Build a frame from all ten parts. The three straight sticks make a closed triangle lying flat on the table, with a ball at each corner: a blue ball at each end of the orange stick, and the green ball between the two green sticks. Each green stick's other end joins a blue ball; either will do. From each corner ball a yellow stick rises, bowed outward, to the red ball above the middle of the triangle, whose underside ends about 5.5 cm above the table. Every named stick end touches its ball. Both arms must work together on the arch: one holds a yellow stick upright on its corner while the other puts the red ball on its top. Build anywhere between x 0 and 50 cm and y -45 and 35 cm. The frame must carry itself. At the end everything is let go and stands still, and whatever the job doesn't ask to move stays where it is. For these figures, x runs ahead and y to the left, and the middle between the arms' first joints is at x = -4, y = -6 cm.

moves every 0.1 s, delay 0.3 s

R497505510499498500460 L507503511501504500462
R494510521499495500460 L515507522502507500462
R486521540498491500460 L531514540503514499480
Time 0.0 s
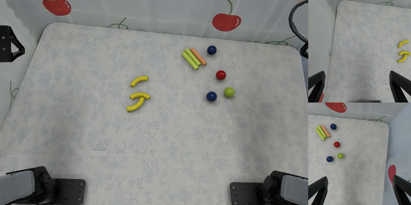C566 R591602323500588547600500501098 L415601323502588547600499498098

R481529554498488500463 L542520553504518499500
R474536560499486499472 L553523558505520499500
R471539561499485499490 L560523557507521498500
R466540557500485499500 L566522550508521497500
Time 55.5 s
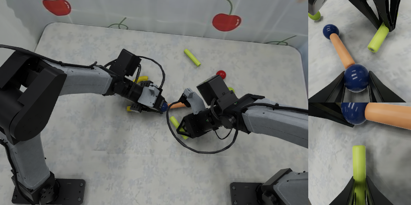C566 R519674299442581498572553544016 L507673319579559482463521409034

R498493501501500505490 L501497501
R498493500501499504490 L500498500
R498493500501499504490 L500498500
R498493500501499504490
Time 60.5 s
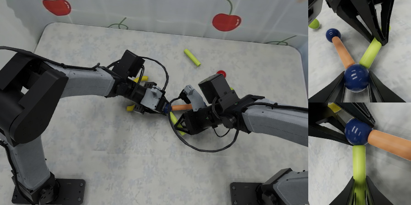C566 R517672302437577502569556546016 L510672317580557479460523411034

R502503496 L498503503
R502502497 L501501502
R501502498 L504500499
L504499498
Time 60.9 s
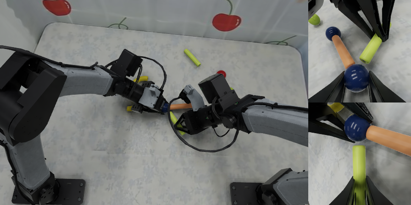C566 R518672302437578502569556546016 L508673319579558481463521410034

L504499498
L504499499
L503499499
L503499499
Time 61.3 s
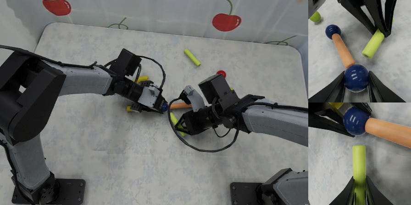C566 R518672301437578501570556545016 L508673319579559481462522410034

hold
hold
hold
hold
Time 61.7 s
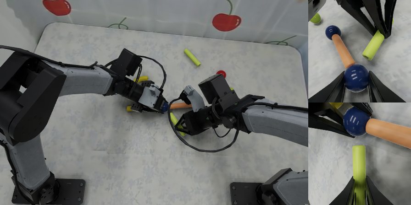C566 R518672301437578501570556545016 L508672319579559481462522410034

R499499500 L503500497
R498499499 L505500494500502499490
R498499499 L504500495
L502501496
R499498501
R499498501
hold
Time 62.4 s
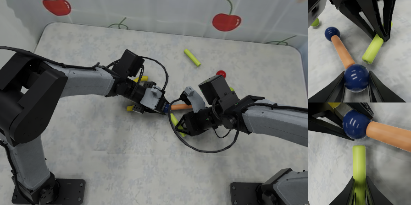C566 R518672301437578501570556545016 L510672318579558480460523411034

hold
hold
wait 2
L499501499
L499501498
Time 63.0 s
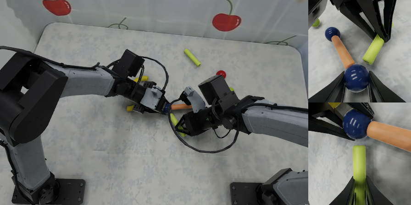C566 R518673301438578501570556545016 L510672318579558480460524411034

L499501498
L499501498
L499501498
L499501499
L499502499
L499502499
L499502499
L499502499
L499502499
L499502499
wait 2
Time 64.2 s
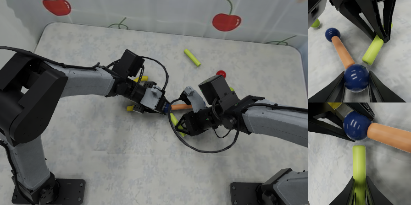C566 R518672301437578501570556545016 L510672317579558480460523411034

hold
L501500497
L503500495500501501490
L503500496
L503499497
L503499498
L502499498
L502499498
L502499498
L502499499
L502499499
L501498499
R499499501 L501498500
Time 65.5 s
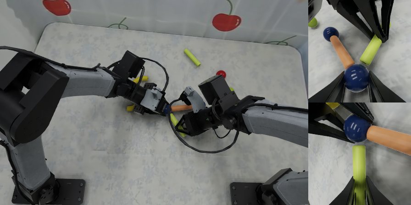C566 R518672301438578501570556545016 L510673317579558479460523411034

R498499502 L501498500
R498499502 L501498500
R499499502 L501498500
R499499502 L501498501
R499499502 L501498501
R499499502 L501498501
R499499502 L501498501
R499499502 L501498501
R499499502 L501498501
R499499502 L501498501
R499499502 L501498501
L501498501
L501498501
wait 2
L502499498
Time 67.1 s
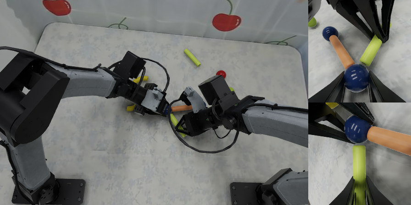C566 R518672301438578501570556544016 L510673316578559479459523411034

L503499496500502499490
L503499496
L502499497
L502499497
L501499497
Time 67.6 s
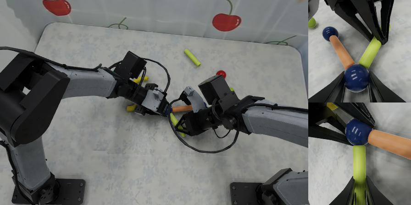C566 R518672301437578501570556545016 L511673316578559479459522412034

L500499500500500499490
L498499502
L498499502
L498499502
L498499502
L498499502
L498499502
L498499502
L498499502
L498499502
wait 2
R500501498
R501501498
R501501498
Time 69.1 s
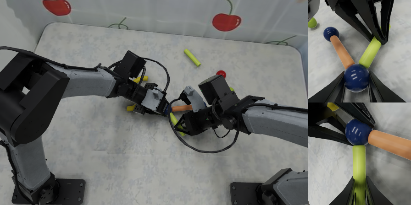C566 R518672301437578502570556545016 L510672316578558479459523412034

R501501498
R501501498
R501501498
R501501498
R501501498
R501501498
R501501499
R501501498
R501501499
R501501499
R501501499
R501501499
R501501499 L500501500500499501529
L500501500500499500529
L500501500500499500526
R501501499
R501501499 L500502501
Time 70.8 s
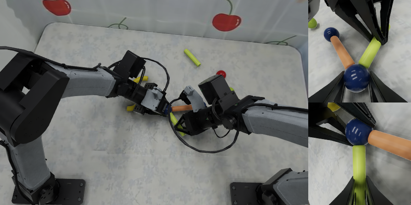C566 R518672301437578502570556545016 L510672316579558478459523412061

R501502498 L499502501
R501502499 L499502501
R501501499 L499502501
R501501498 L499501501
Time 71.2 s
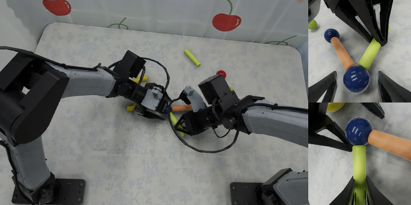C566 R518672301437577502570556545016 L511672316579557478459523412062

R501501499 L495494504
L491486506502500500500
L489474508504500500500
L487463511506500498500
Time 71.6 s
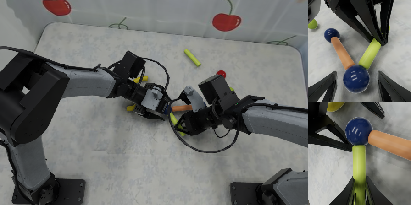C566 R518672301437578502570556545016 L511672316579557478460523411062

R500503500 L481455511505501498500
R500506500 L476453509504501499500
R500505500 L466460504
R500505500 L459467498
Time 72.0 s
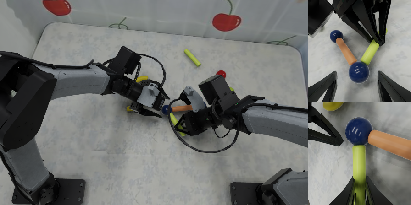C566 R518672301437578501570556545016 L507664318580557481461525411062

R500504500 L462482492496504501500
R500504500 L469492488494504502500
R500504500 L484496488494505501500
R500504499 L493495490496504499500
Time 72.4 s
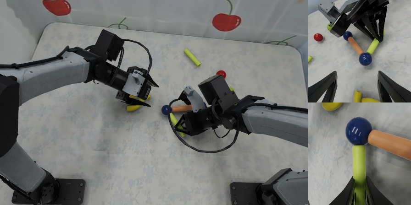C566 R518672301437578501570556545016 L495654322580559485463527411062

R501503499 L498493494498503498500
R501502498 L500493498499502497500
R501502498 L500492499500502497500
R501502499 L500492499500502497500
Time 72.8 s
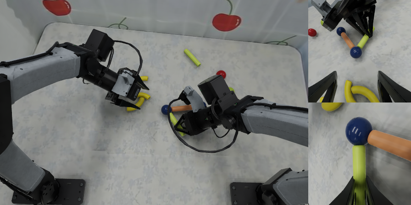C566 R518673301437578502570556545016 L491655319578560480460522411062

L500493500
L500495501
L500497500
hold
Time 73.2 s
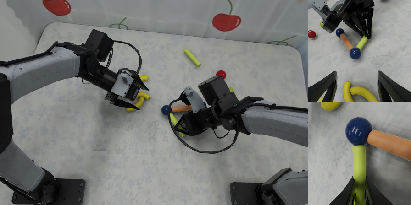C566 R518673301437578502570556545016 L491654318578559479459522411062

hold
hold
hold
R500500499499499500540 L500500501500500501480
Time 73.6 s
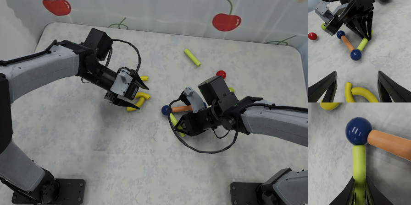C566 R518673301437578502570556545016 L491653318579558478459523412062

R500500499499499500540 L500500501500500501480
R500500499500499500536 L500501501500500501489
R500499499500499500507
L500502500
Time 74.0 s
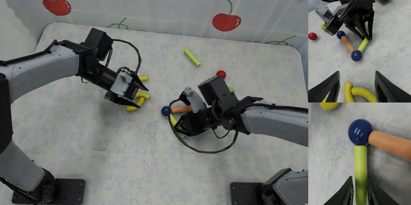C566 R518673301437578501570556545039 L491653318579558478459523412049

R503502500 L500502499
R502502500 L500502500
R502502500 L500502500
R502501500 L500502500
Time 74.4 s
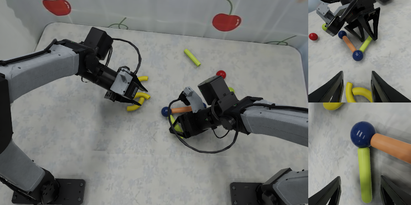C566 R517673301436577501569557546059 L491652319579558478459523412043

R502501500 L500502500
R502501499 L500502500
L500502500
R504497499 L500502500
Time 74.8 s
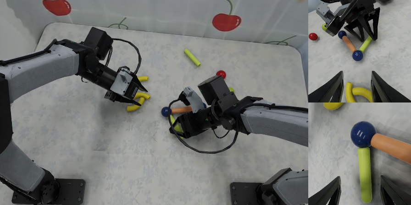C566 R517673301436577501568557546059 L491652319579558478459523412043

R507493500
R507485502501500500500 L508504500501503505500
R507477504503500502500 L516506499501507509500
R506463506504500503500 L530511494503514517500
R506451508505499504500 L538518487503519524500
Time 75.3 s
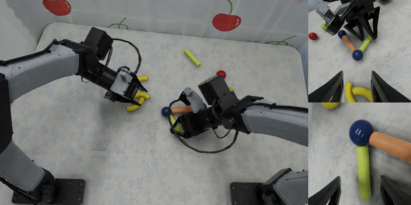C566 R519673300438579500570555545060 L491653319578559479459523412043

R518459522509504499500 L539523478505522530500
R531474533512509493500 L535525472506524534500
R547493543514515485500 L524524469508523533500
R555502549516517480500 L515522470508522532500
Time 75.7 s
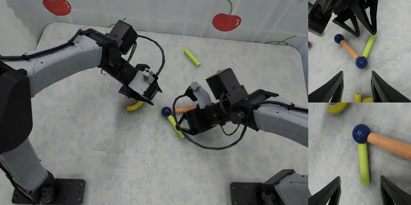C566 R523662304438579505571553546060 L507654318562572470439520423043

R561498554519519478500 L502519475507517527500
R565494556520519477500 L496515481505513522500
R564491550519518478500 L488512489503507516500
R561488545518517479500 L487509495501503510500
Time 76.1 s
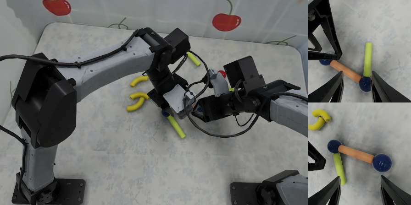C566 R537663314454586520585537538060 L519658309536587466420510441043

R548489535515513483500 L488508498499501507500
R537489528513510487500 L492507498499501505500
R520488522511505493500 L494507498499501504500
R509488518509503497500 L495506499499501503500
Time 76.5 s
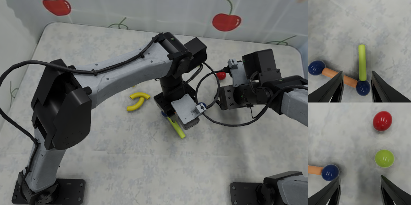C566 R559664325484591538597508522060 L519659306521592468415502448043

R502489516508501500500 L496505499
R499489515508501501500 L498504499
R498489515507500502500 L499502499
R497489514507500502500
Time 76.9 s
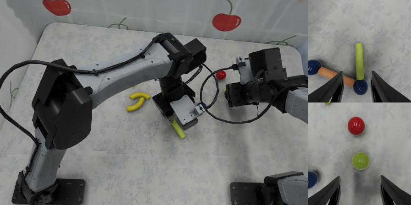C566 R564664327492591541598500518060 L517661305519593468414499449043

R497490513506500502500
R497492510505500502500
R498494506503500502500
R499497503
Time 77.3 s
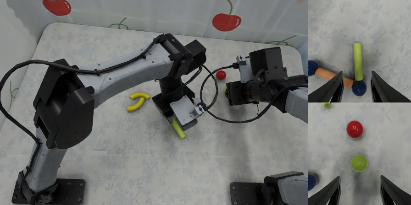C566 R564663329492589544598499518060 L517661305518593467414499449043

R499498501
hold
hold
R499500498
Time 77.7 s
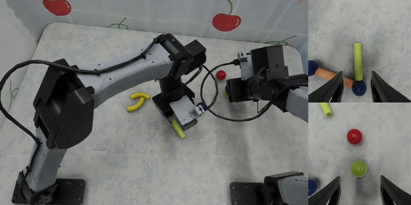C566 R564661331492588547598499518060 L517661305518593467414499449043

R499500498
hold
hold
hold
R499509503 L500508501504498502495
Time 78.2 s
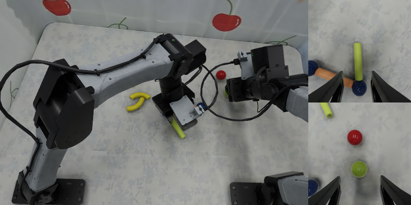C566 R564661331492588547598500518060 L517661305518593467414499449043

R497518508 L500517502509496504495
R497527509 L499529502510496506500
R497534507 L502532503511495505500
R498532503 L506525505509496501500
R499528500 L506522507507496499500
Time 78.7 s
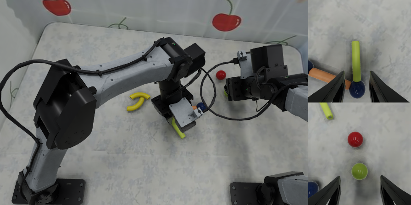C566 R564664334491588547598500518060 L515667304513594470415495448039

R500523500 L506517507505497499500
R500521499 L506515505504497499500
R500517498 L505511504503498499500
R500514496 L503508502
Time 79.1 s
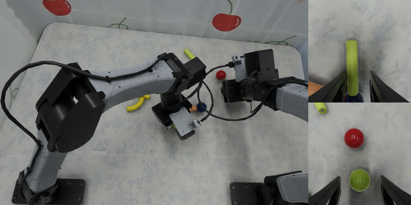C566 R564671335491588547598500518060 L515674304512596476415497447039

R500511496 L503505501
R500511495 L502504501
R501512493 L501504500
R501512493 L501504500
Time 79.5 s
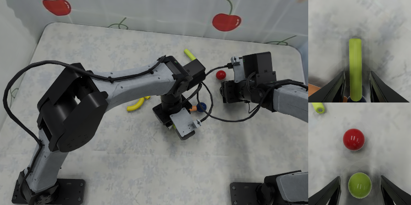C566 R563672336491587549598500518060 L516676305513597477416498446039

R501511493 L501503500
R501506496
R500502499
hold
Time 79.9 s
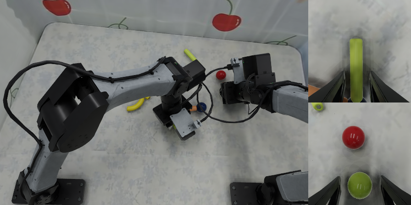C566 R564674334491588547598500518060 L516676305513597478416499446039

hold
hold
hold
hold
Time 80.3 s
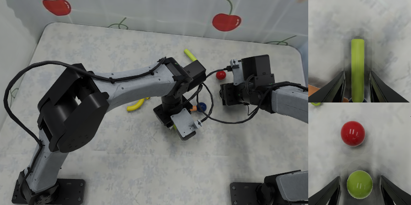C566 R564675334491588547598500518060 L517677305513597479416499445039

R500501500500500500460 L500500500500500500462
R500500500500500500460 L500500500500500500462
R500500500500500500460 L500500500500500500484
R500500499500500500467 L500500500500500500485
R500500499500500500467 L500499500500500500485
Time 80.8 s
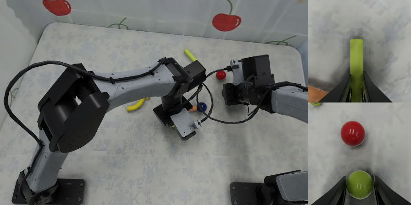C566 R564675334491588547598500518034 L516677305513597479416499445016

R500500499500500500467 L500500500500500500485
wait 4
L500497500
L500494500
L500488500
L500482500
R499479503503500500490 L501475501
R498457507505500501490 L502468502
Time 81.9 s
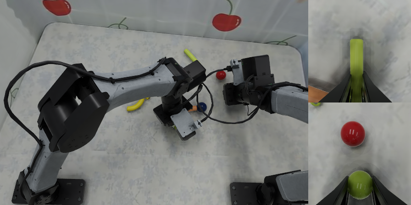C566 R564675334491588547598500518034 L516677305513597478416499445016

R491437498507499501490 L503470505503501494490
R485425490507499502490 L501474506504502490490
R478436463504498503490 L500477508506503487490
R477452442499499502490 L503477511507504483490
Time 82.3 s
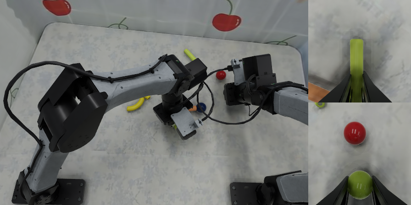C566 R563667334490586550598501518035 L516674305511597477417497445016

R482467427496500502490 L506478515508504480490
R489474422495501502490 L508480516509504479490
R499488423494502503490 L509480515509505478490
R503496425494502503490 L511479515510506477490
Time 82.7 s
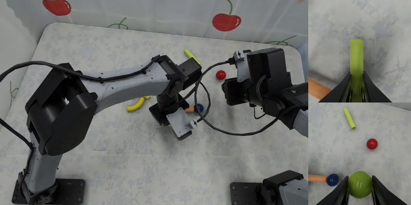C566 R551646321481580556596504526035 L513673306517597480416504446016

R492515442494501503490 L512478516510506476490
R479527459494500503490 L513477517510506476490
R462538482496501505490 L513476517511506475490
R449539498499503509490 L513476517511506475490
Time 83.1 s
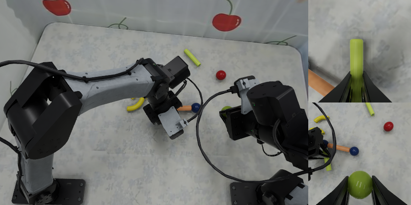C566 R546641297471579554593512534035 L511674308529594485416518449016

R446530508503504513490 L512475516511506475490
R446520512506504516490 L513474517511507475490
R457509517507504516490 L513475516511507477490
R465503520507504515490 L513476515511506479490
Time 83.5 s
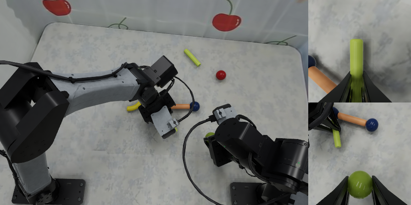C566 R535659287471585543592512538035 L510674310542590489418532452016

R475503523507504512490 L514480511510505483490
R480507522506503509490 L514483508508505486490
R485508521505502507490 L516483505507505488490
R486506518505501506490 L516483502506505490490
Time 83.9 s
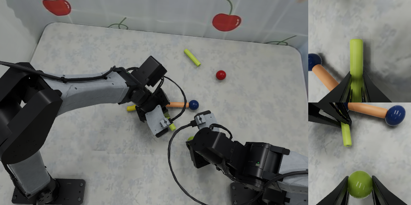C566 R526667289464582544591519537035 L510675312552585491422544456016

R485499512505498506490 L514483501505505491490
R484494506504496506490 L511484502504504492490
R487491505504496505490 L510484501503504493490
R490492504503497503490 L509484501503503493490
